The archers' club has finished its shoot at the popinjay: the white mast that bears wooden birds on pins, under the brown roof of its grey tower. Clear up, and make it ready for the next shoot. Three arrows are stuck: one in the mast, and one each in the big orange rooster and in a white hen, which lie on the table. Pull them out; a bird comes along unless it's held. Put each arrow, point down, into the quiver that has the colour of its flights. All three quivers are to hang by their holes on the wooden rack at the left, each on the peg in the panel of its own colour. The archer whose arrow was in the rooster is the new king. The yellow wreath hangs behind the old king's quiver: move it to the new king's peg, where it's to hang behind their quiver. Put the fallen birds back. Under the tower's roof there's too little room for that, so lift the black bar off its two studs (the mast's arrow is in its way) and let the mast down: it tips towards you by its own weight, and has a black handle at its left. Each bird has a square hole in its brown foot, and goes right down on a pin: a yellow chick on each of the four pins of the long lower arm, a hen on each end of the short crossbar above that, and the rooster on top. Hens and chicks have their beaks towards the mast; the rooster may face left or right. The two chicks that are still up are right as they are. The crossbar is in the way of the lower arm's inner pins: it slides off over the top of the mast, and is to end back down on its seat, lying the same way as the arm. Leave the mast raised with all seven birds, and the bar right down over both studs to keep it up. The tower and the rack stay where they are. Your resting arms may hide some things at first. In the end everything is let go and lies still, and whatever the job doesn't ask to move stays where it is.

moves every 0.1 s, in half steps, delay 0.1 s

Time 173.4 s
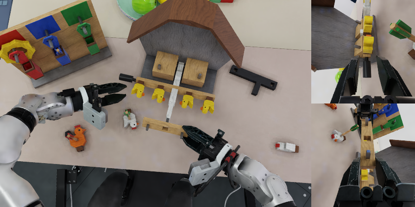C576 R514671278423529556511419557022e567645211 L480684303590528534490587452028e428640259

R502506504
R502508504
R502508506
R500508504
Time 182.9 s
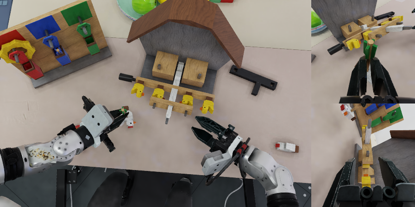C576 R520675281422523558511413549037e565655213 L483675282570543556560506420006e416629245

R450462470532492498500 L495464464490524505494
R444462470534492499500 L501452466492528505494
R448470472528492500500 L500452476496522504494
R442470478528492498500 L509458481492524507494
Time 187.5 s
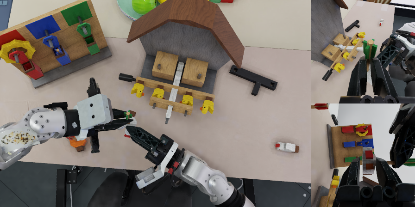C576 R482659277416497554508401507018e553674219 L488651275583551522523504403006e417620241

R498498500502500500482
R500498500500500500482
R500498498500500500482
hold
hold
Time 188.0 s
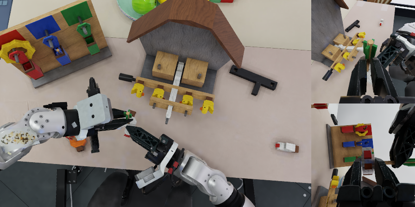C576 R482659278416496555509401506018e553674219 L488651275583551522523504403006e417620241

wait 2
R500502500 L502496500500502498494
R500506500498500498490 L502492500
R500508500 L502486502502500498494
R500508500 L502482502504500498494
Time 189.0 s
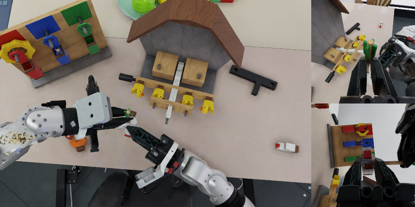C576 R482660277416497555508401507018e553674219 L488646275584550523523506403006e417619241

R500506502 L502484500
R500504502 L502484498
L502482500
L502480498
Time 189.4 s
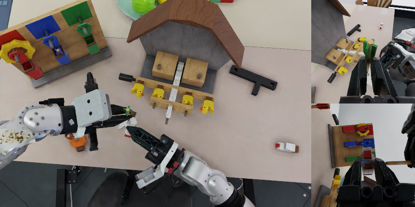C576 R482660277416498555508401508018e553674219 L488643275584550523523506403006e418618241

L502488498
L500494498
hold
hold
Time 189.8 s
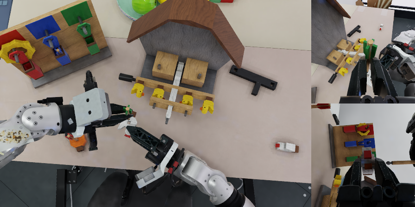C576 R482660278416498555508401508018e554673219 L489642275584550523523506403006e418618241

R506506502492498501490 L494504525506494498494
R514510505482498501490 L488512551514488495494
R521516506474496504490 L482520576522484494494
R525514508470496506490 L476524584526480494494
R523516508472494506490 L478520580528480494494
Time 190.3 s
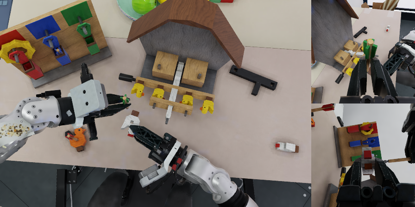C576 R485663278415504553509403522018e555672219 L487645285583544533531512406006e418620243

R527518510466494507490 L480518580530474494494
R531520510462492507490 L484516581534470493494
R531518512463492509490 L487512569532466494494
R529514510467492509490 L490506557529464492494
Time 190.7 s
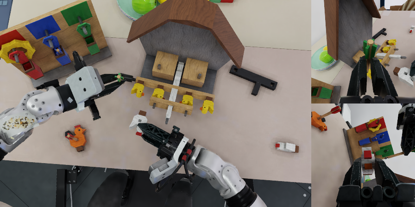C576 R489668279413512547510410543018e557669220 L484650299577534553547525415006e418623245

R525512512473496508490 L487500541523462486494
R521512510476496506490 L483500535519462481494
R515510515486498503490 L469498534512462477494e490528503
R511510519 L457496537510462473494
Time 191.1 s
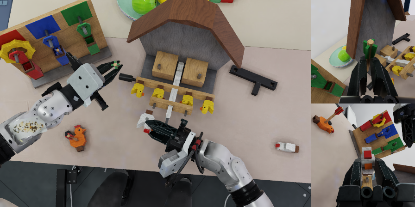C576 R492671281411516543512418556018e558667221 L481652307565522573568527432006e418626247

R507506514 L447488542510464471494
R505502508 L441480547510466471494
R502498502 L453486536506476479494
R502496502 L451492536504478480494
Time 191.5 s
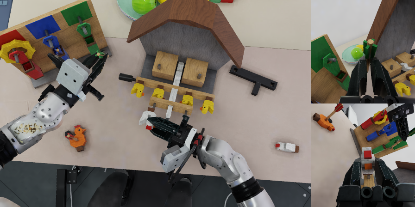C576 R493672283411516542512419557018e558667222 L473652314551511585583518448006e417631247

R502494502 L445496540502476480494
R502494502 L441500543500474480494
R502494502 L449496538502476480494
R502496502 L464498529503484486494
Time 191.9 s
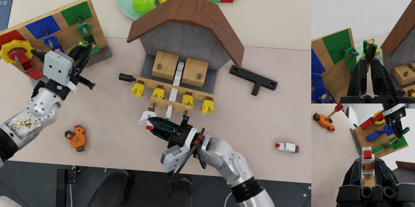C576 R493672283411516542512419557018e558667222 L465653321540506592591508460006e417633248

R500496502 L476498522501488490494
L487500515502494494494
L495506510
L499508508
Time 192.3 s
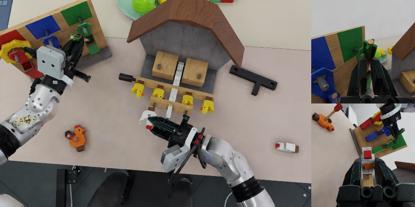C576 R493672283411516542512418556018e558667223 L462655324535505594594505465006e418635249

L500508506
L502512506
L505516508500500500494
L505524512496500502494
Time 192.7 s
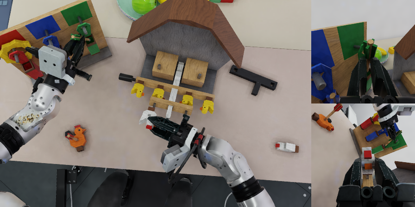C576 R493672283411516543512418556018e558667223 L462657326534505594594503465006e419637251

L503528512492500505494e507518508
L503530512488498507494e504516506
L503520512488498507494
L509506511493500509494
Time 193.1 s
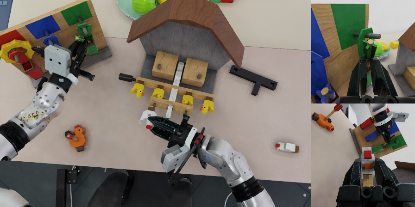C576 R493672283411516543512418556018e558667223 L463663327534512593594503466006e420639252

L502504506494502506494
L502502506496500504494
L502504504496500502494
L502506506494500502494
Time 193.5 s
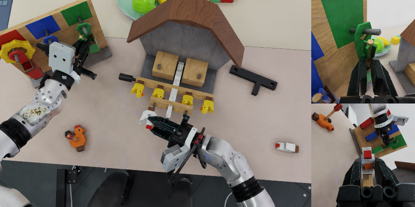C576 R493672283411516543512418556018e558667223 L463666328533517593594506466006e421639253

L502508506492500505494
L502506506494500504494
hold
hold
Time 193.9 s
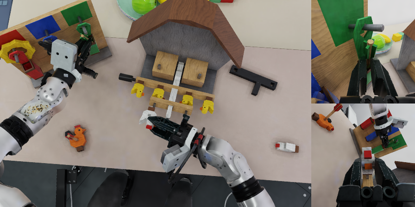C576 R493672283411516543512418556018e558667223 L463668329532521592594506466006e422639254

L502496500
L502494500
L502496498
hold
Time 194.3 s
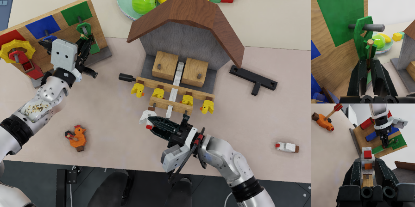C576 R493672283411516543512418556018e558667223 L463667329532521592594507466006e422639254

hold
hold
hold
R504502500 L498498500502500500514
R506502500502498500490 L500498500502500500511
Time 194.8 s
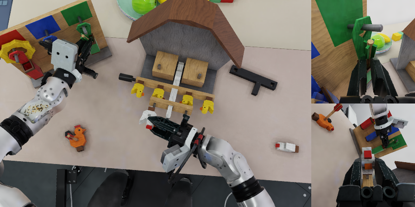C576 R493672283411516543512418556018e558667223 L464667329533521592594506465008e421638254

R506502502 L493496484502500500508
R506504504 L488496473
R504504504 L490496469
R502504504 L496500472
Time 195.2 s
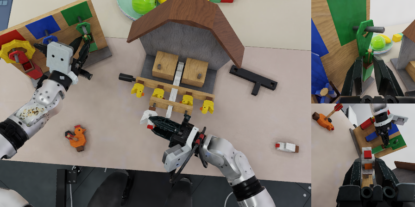C576 R494672283411516542512418556018e558667223 L461665326532520593594506466016e419637251

R502504504 L498502476
R502504504 L496502478
R502506504 L495504480
R500504502 L497504486
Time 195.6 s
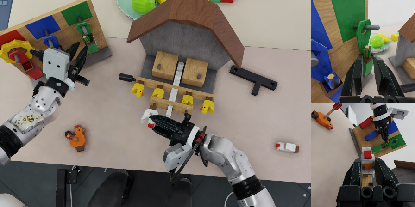C576 R494672284411515542512418555018e558667223 L460665322532520593594506466016e417636249

R500506502 L497504486
R500508504 L497504486
R502508506 L497504490
R503508508 L500506494
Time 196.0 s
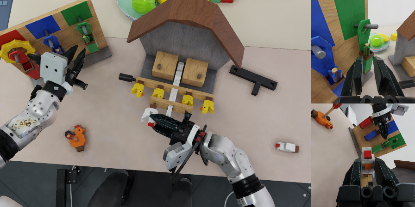C576 R494672285411515542512418555018e557667224 L460664321532520593594506466016e416636247

R502508504 L500508498
R500506502 L500506498
R500506498 L500506498
R500504500 L500506498e496510496
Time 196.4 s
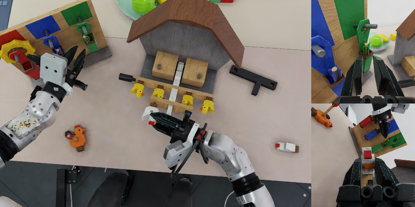C576 R495673285411515542512418555018e557667225 L460664320533520592594506466016e416636247

L500506498e496510496
L502496500
L502490502
hold
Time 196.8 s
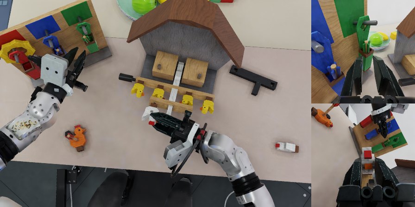C576 R495673285411516542512418556018e557667225 L460665320533520592594507466016e415637247

hold
hold
hold
hold
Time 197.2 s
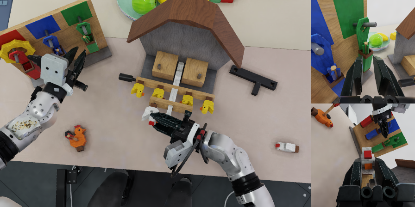C576 R495673285411516542512418556018e557667225 L460665320533520592594506466016e415637247

hold
hold
R500502502
R502504506
R505504508
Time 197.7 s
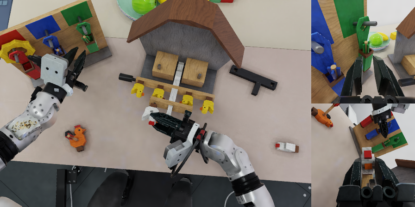C576 R495674286411516542512418556018e557668225 L460665320532520592594506466016e415637247

R505504508
R502504506500502500514
R500502502500502502512
R500500502500500500509
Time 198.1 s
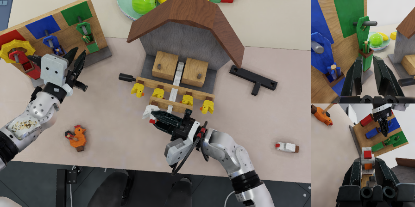C576 R495674287411516542511418555029e556668226 L459665320532520592594506466016e415637247

hold
hold
hold
R523496488
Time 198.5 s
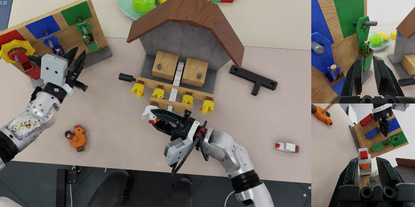C576 R495674287411516542511417555029e557667225 L459665320532520592594506466016e415637247

R545494479
R564488475496502494508
R567480479491502487508
R569478485484502475505
